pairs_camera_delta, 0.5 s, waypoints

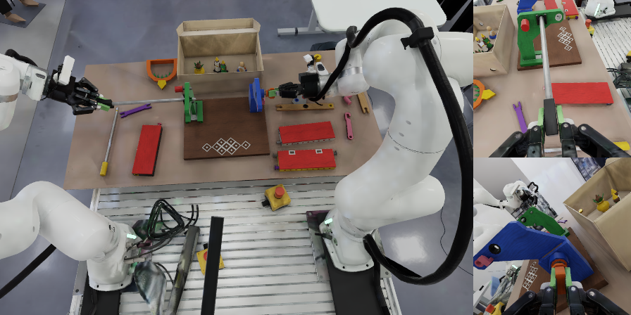R 133 -244 1056, -99 11 9, 3 -49 87, 14. L -434 -176 934, 77 24 59, 5 90 -43, 17. Camera 939, -1 -43 -90

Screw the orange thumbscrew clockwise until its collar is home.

R: position x=-6 y=+1 z=+1 rotation rx=-39.8 ry=+4.6 rz=+3.7 grip=-14 | L: position x=+0 y=+0 z=+0 rotation rx=+0.0 ry=+0.1 rz=+0.1 grip=-17
